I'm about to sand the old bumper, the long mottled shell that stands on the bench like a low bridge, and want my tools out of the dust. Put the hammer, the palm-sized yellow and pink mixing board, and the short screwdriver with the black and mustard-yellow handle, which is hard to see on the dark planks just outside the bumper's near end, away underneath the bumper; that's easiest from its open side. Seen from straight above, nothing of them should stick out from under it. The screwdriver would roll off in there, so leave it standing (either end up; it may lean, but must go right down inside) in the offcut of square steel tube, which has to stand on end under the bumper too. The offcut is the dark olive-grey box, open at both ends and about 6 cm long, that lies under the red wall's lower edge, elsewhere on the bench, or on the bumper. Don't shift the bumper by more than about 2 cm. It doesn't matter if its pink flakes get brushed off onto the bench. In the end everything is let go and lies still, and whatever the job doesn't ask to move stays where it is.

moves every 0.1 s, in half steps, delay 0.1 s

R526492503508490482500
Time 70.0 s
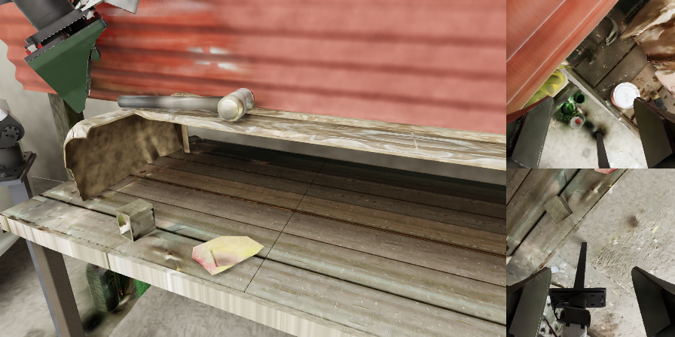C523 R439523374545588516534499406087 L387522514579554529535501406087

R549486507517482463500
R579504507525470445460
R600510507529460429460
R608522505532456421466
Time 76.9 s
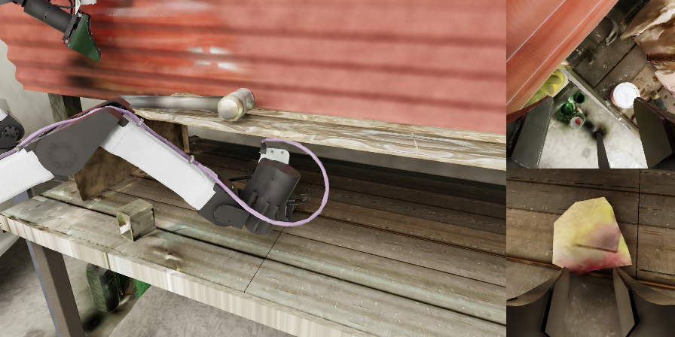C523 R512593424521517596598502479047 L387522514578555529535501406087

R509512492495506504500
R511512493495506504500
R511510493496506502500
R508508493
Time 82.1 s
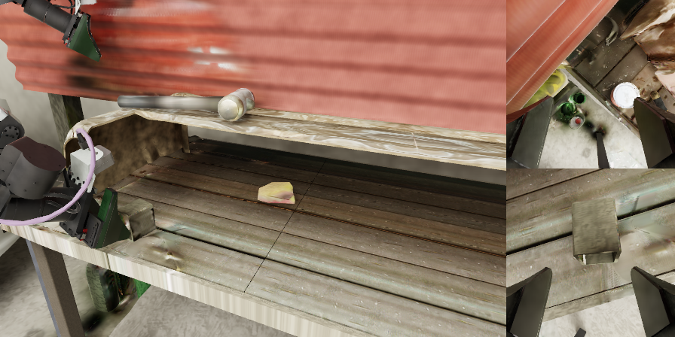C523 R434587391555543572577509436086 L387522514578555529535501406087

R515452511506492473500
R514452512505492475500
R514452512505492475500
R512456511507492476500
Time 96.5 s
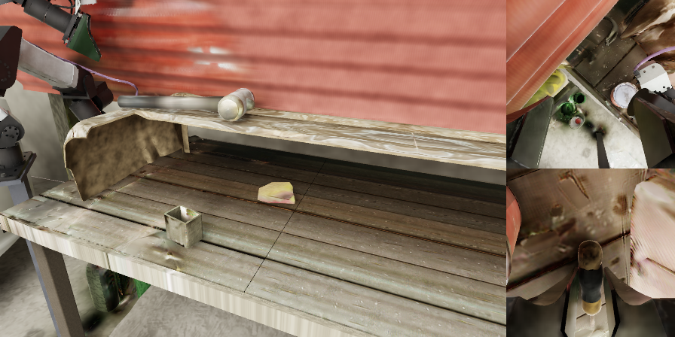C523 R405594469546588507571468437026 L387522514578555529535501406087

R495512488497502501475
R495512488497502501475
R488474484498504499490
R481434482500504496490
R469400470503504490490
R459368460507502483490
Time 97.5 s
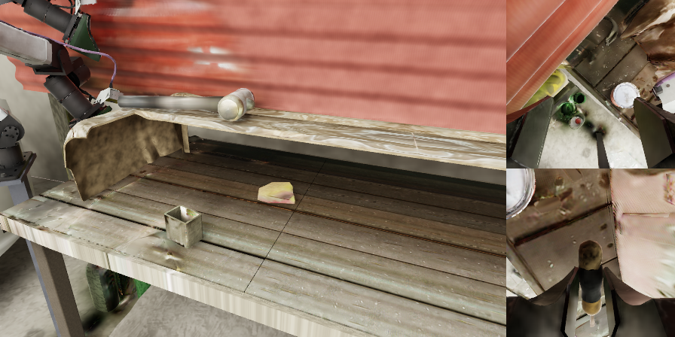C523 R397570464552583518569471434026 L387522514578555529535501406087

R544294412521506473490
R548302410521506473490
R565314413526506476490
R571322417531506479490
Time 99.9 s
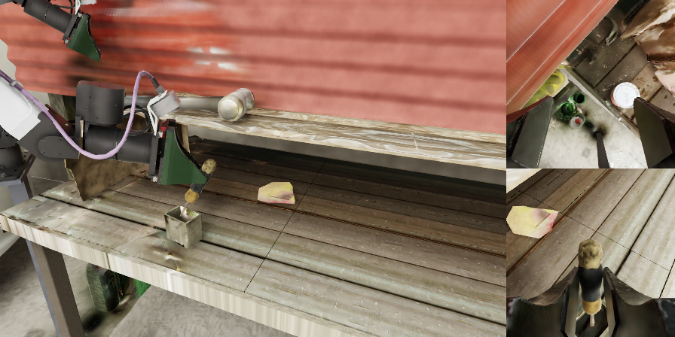C523 R477566395597521516517497401026 L387522514578555529535501406087

R511434513511498474490
R511432513511498474490
R509438512509498477490
R509440512509498477490
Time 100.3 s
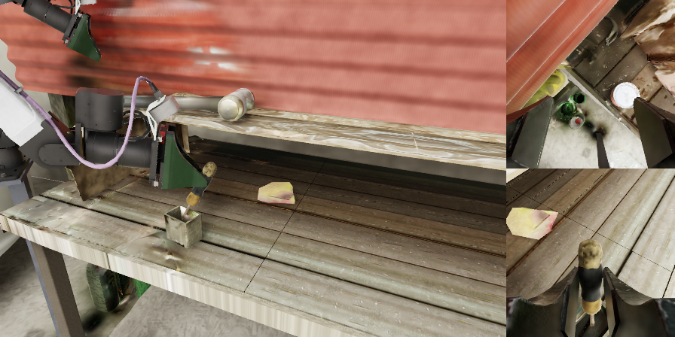C523 R477564396597518516516498401026 L387522514578555529535501406087

R507444511509498480490
R507444511509498480490
R506450510508498482490
R505456507506498485490
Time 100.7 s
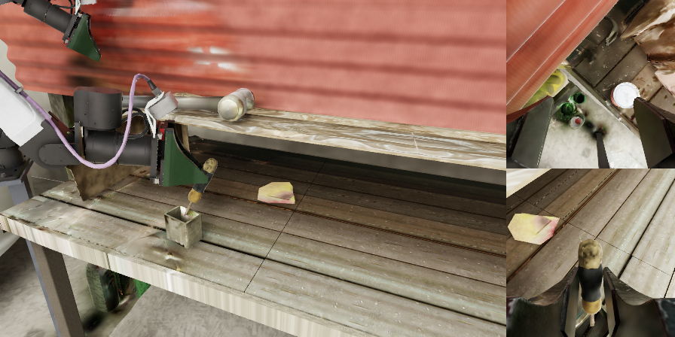C523 R478562396598514516516499401026 L387522514578555529535501406087

R504466505504500489490
R502474504502500492490
R501480503
R501484503
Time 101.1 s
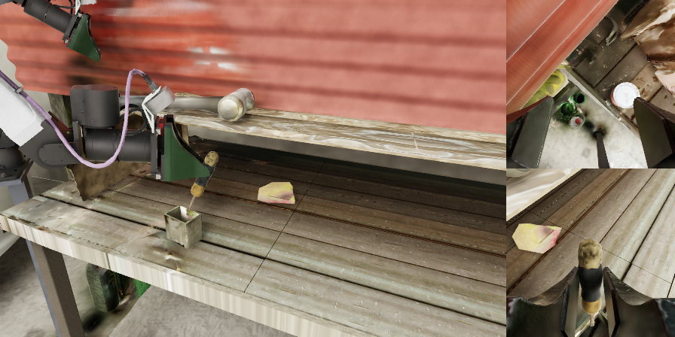C523 R479559396598510516516500401026 L387523514578555529535501406087

R501486503
R500488504
R500490504
R501494503
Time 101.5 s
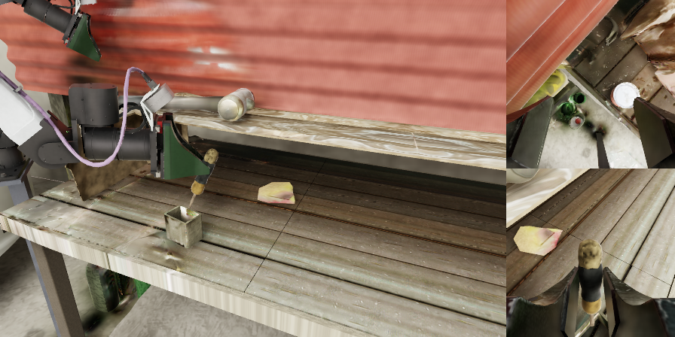C523 R479558396598509517517500401026 L387523514578555529535501406087

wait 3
R495512497501500498490
R487526495501500494490
R479540492
R473562491
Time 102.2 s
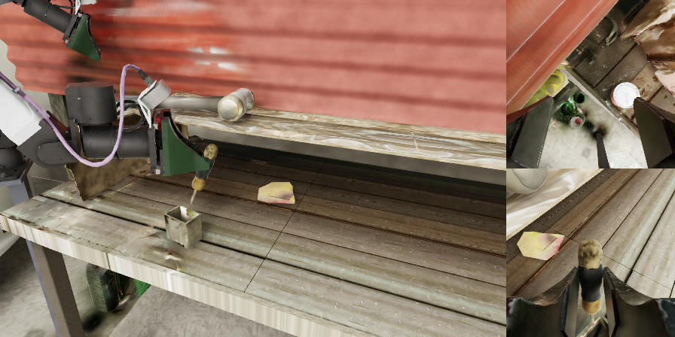C523 R478556396599503517517501401026 L387523514578555529535501406087

R473576491497500505490
R474580492496500507490
R473578491496502507490
R473576491496502507490
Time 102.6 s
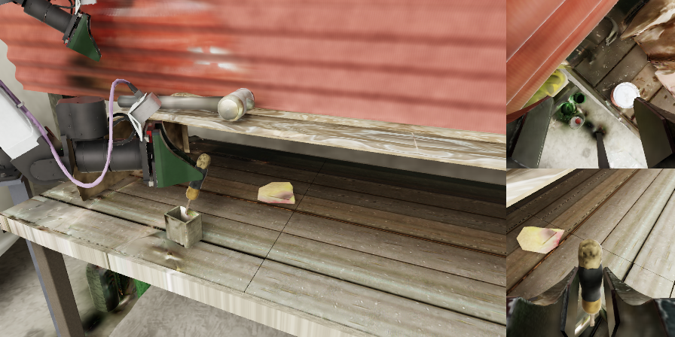C523 R475563396598503517517501402026 L387523514578555529535501406087

R472574488496502507490
R471574486496502507490
R474572485495504509490
R474570485496504511490
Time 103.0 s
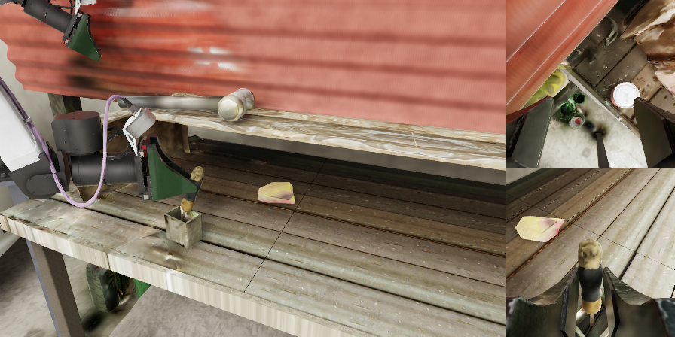C523 R472569395598504518518501402026 L387523514578555529535501406087

R484548488495502509490
R490530490496502507490
R492530491496502507490
R492532491496502507490
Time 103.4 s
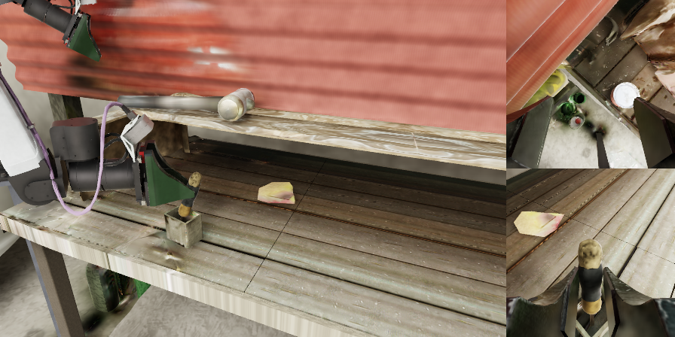C523 R471570395598503518518501402027 L387523514578555529535501406087

R492532491496502507530
R492532491496502507530
R490534490495502509526
R490540490496502511500
R490542490495502513500
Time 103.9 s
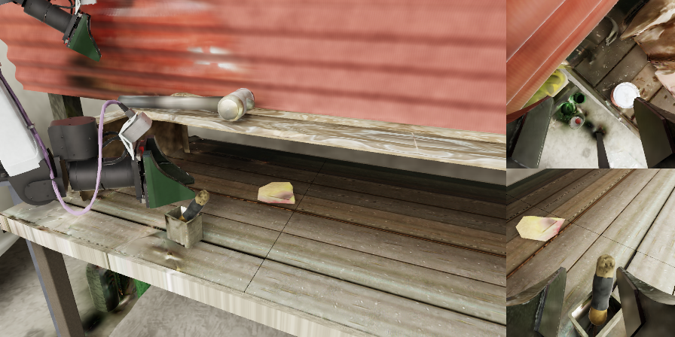C523 R471569395598501518518502402054 L387523514578555529535501406087

R490540490495502513500
R493534492496502511500
R470534492494494518532
R445536491492486526532
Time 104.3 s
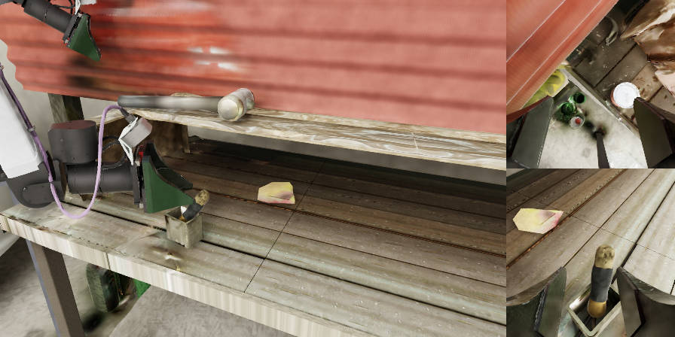C523 R469573395598505518518501402066 L387523514578555529535501406087

R423536493490476529520
R420518498490468525500
R432510505493458519500
R440514512493448517500
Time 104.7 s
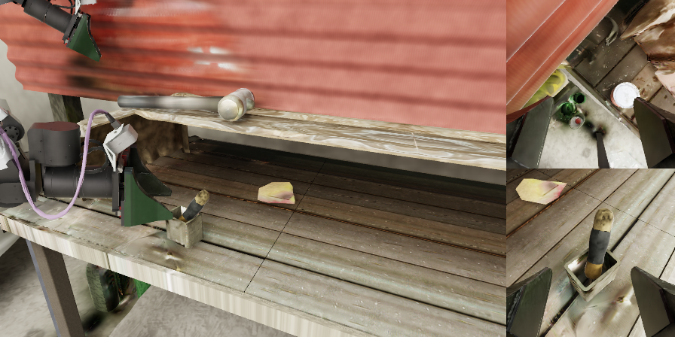C523 R458575392595517527528499404086 L387523514578555529535501406087

R460524514494442518500
R472532516494438518500
R479530516495436516500
R484520516497434512500
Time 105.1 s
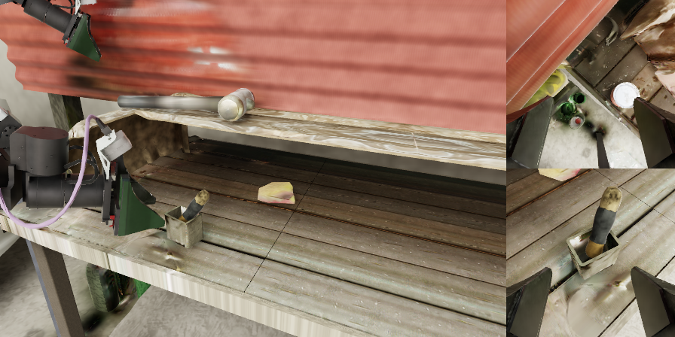C523 R455580389585525546547500412086 L387523514578555529535501406087

R487510511501434510500
R486506508502432508500
R488510505503436506500
R489512503503440506500
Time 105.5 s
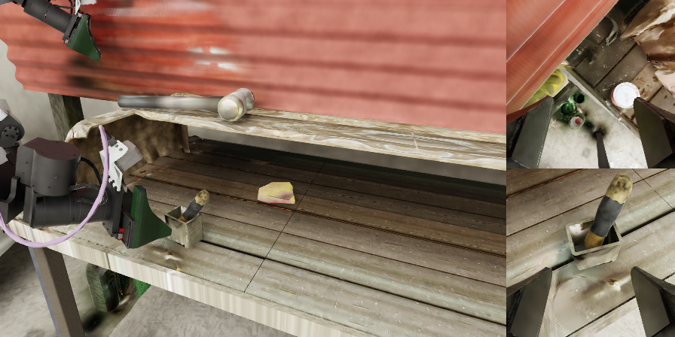C523 R457582386571528565567501426086 L387523514578555529535501406087

R501510503502452501500
R511506502500462496500
R509520512501476498500
R505534519503486502500
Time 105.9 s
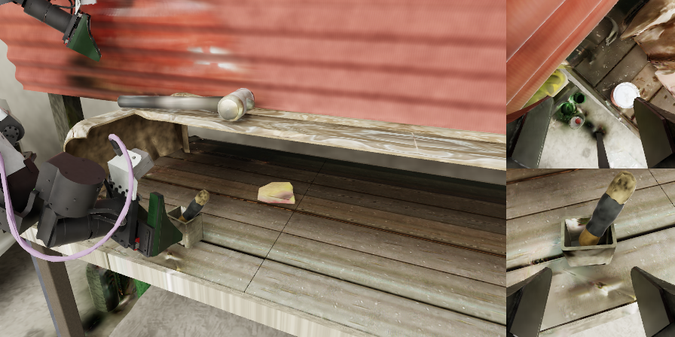C523 R460585384560528575578499437086 L387523514578555529535501406087

R498530520504490505500
R500512516504492500500
R500494516504492498500
R500488516505492496500
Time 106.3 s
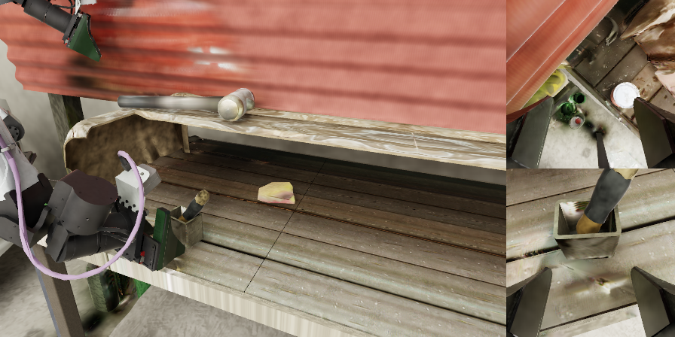C523 R460590384559530575578502438086 L387523514578555529535501406087

R498490515504492498500
R496492514503492499500
R495494513504492500500
R495494513503492502500
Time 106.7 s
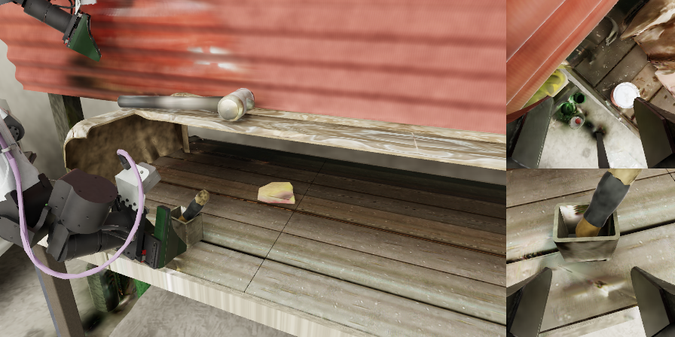C523 R460590385559529575578501438086 L387523514578555529535501406087

R495494513503494502500
R497494510503494502500
R499496506
R501496503
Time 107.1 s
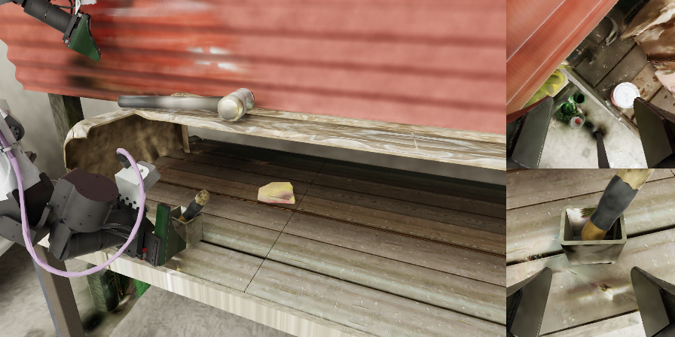C523 R460589386557528577580501440086 L387523514578555529535501406087

hold
hold
hold
hold
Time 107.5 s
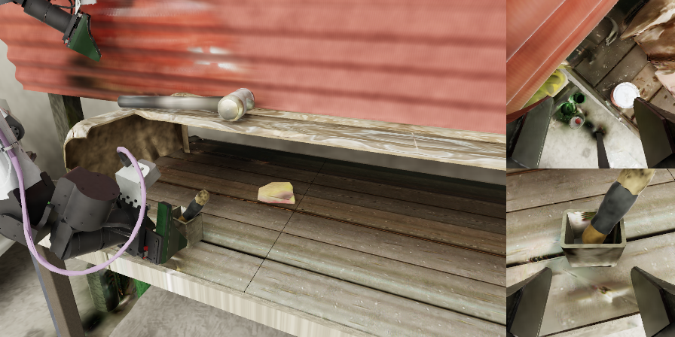C523 R460589386557528578580502441086 L387523514578555529535501406087

hold
hold
hold
hold
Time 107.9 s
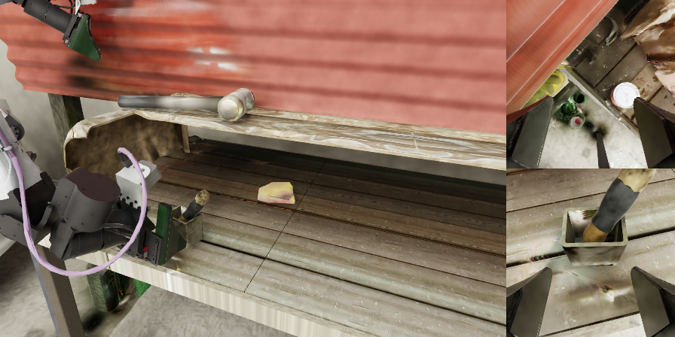C523 R460589386556528578580503441086 L387523514578555529535501406087

R518504508500504500500
R533512519500508500500
R541514529498508499500
R544512528498510496500
R543502518496510491500
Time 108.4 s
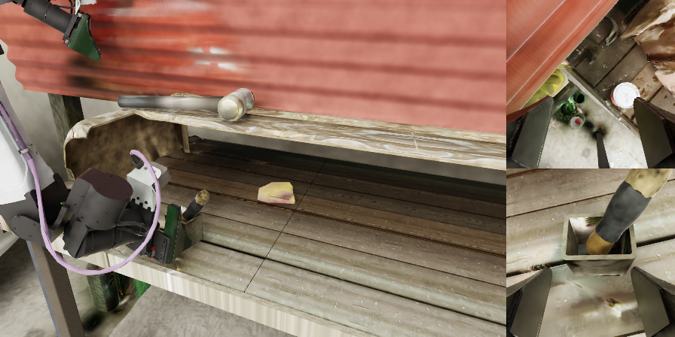C523 R462592392554530579581508442086 L387523514578555529535501406087

R539498513496508491500
R525492501497506489500
R513486494497504489500
R509488492497504489500
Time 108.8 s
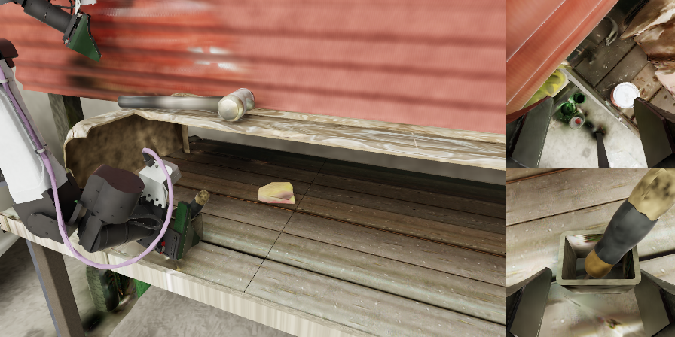C523 R464592394554530579581507442086 L387523514578555529535501406087

R509488492497504489500
R509490492497504489460
R509488492497504489460
R507488492497504489460
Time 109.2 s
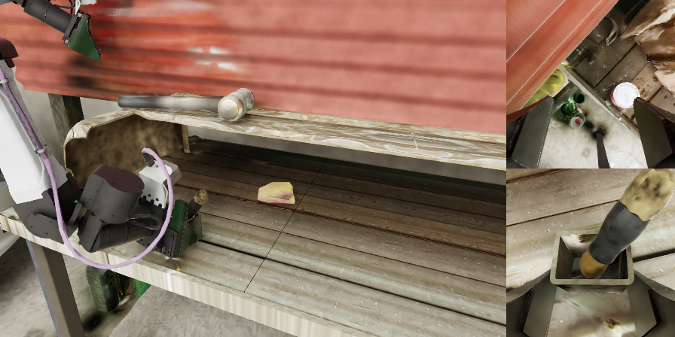C523 R465592394555530578581507441063 L387523514578555529535501406087

R507490492496504491460
R507490492498504492460
R506490494498504492460
R512500511500500493490
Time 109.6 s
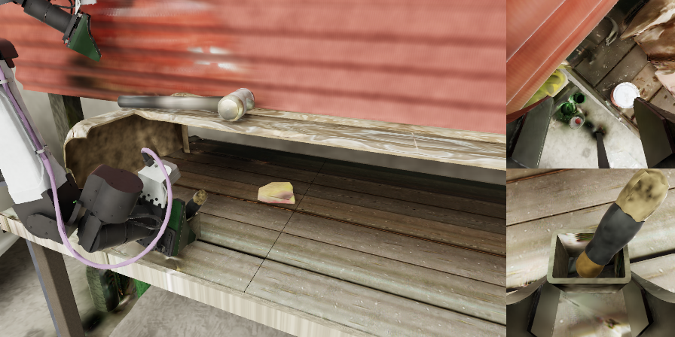C523 R465592394555529578581506441063 L387523514578555529535501406087

R519508532502494497490
R527516550502490501490
R530522568503484506490
R535522587504480509490
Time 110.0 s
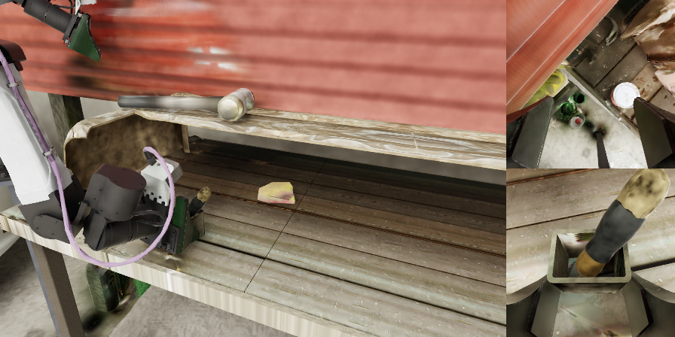C523 R468592399554528580582502443063 L387523514578555529535501406087

R537524595505478512490
R541524600504480514490
R544526599503482515490
R541526593500488516490
